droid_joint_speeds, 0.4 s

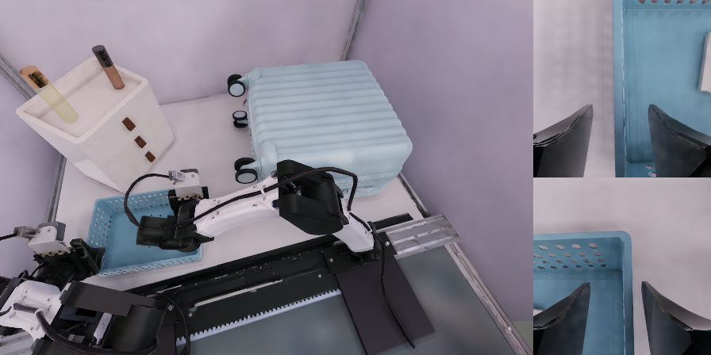R joints 75 126 93 -36 63 71, 247 114 84, 91 -6 -42, -10 -99 -8, 44. L joints 64 51 20 -33 54 56, 180 397 69, 85 -13 -51, -12 -99 5, 46. Camera -116 3 720, 51 -15 -85, -27 -96 0

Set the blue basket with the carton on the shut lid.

[0.00, 0.00, 0.00, 0.00, 0.00, 0.00, 1.00, 0.00, 0.01, 0.00, -0.01, 0.00, 0.00, 0.98]
